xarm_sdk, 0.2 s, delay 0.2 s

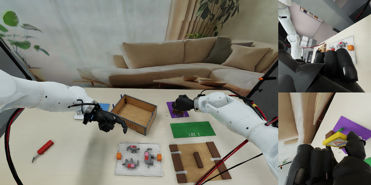R 614 -268 98, 58 -21 -79, -32 -95 1, 60, tips -24 -113 203, -19 -187 197, -20 -127 109, -5 -129 101, 11 -125 93. L 349 95 216, -74 -63 25, 1 -38 -93, 83, tips -55 82 191, -49 179 194, -33 122 110, -15 126 104, -3 128 97. Camera 82 -11 704, 72 1 -70, 0 -100 -1
right.set_servo_cartesian([614.2, -268.0, 97.9, 179.1, -38.2, -18.0])
right.set_gripper_position(536)
right.move_thumb(-24.5, -112.8, 202.8)
right.move_index(-19.2, -187.2, 197.1)
right.move_middle(-19.7, -127.0, 109.5)
right.move_ring(-4.9, -129.2, 101.3)
right.move_little(11.0, -124.5, 92.6)
left.set_servo_cartesian([349.1, 95.1, 215.5, -75.0, 16.4, 135.0])
left.set_gripper_position(740)
left.move_thumb(-55.4, 81.8, 191.0)
left.move_index(-49.0, 178.5, 194.1)
left.move_middle(-33.4, 122.1, 109.8)
left.move_ring(-14.8, 125.9, 104.4)
left.move_little(-2.9, 128.2, 97.2)

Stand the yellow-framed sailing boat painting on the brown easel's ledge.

right.set_servo_cartesian([611.9, -266.8, 88.3, 179.0, -38.2, -17.6])
right.set_gripper_position(400)
right.move_thumb(-25.3, -113.3, 202.7)
right.move_index(-19.4, -187.4, 197.2)
right.move_middle(-19.7, -127.1, 109.4)
right.move_ring(-5.0, -129.3, 101.2)
right.move_little(10.9, -124.6, 92.5)
left.set_gripper_position(764)
left.move_thumb(-54.6, 82.3, 191.2)
left.move_index(-48.3, 177.9, 194.1)
left.move_middle(-33.5, 122.1, 109.8)
